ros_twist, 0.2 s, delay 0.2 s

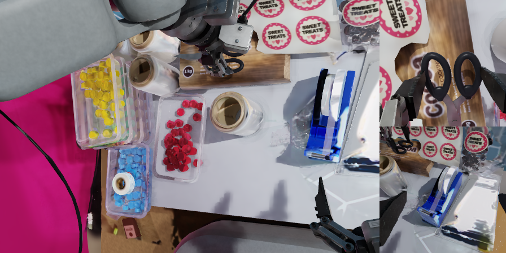R 275 -204 243, 75 23 -61, 28 -96 -3, 100. L 487 23 93, -1 1 -100, -99 16 1, 60. Camera 292 -192 701, 8 45 -89, 3 -89 -45

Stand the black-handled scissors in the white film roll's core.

right_twist: {linear: {x: 0.000, y: 0.000, z: 0.000}, angular: {x: 0.00, y: 0.00, z: 0.00}}
right_gripper: {position: 0.100}
left_twist: {linear: {x: 0.002, y: -0.002, z: 0.002}, angular: {x: 0.00, y: 0.00, z: 0.00}}
left_gripper: {position: 0.020}
